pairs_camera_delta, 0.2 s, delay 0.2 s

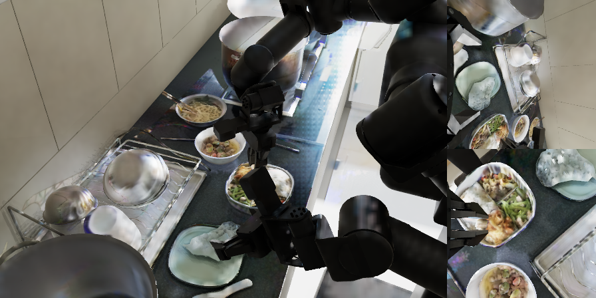R 91 41 1235, -3 77 63, -43 -58 69, 22. L 11 158 897, -60 7 80, 68 -48 56, 107. Camera 913, -1 -76 -64

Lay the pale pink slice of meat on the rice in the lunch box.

R: position x=+46 y=+21 z=-15 rotation rx=+1.2 ry=-9.6 rz=-10.5 grip=-2
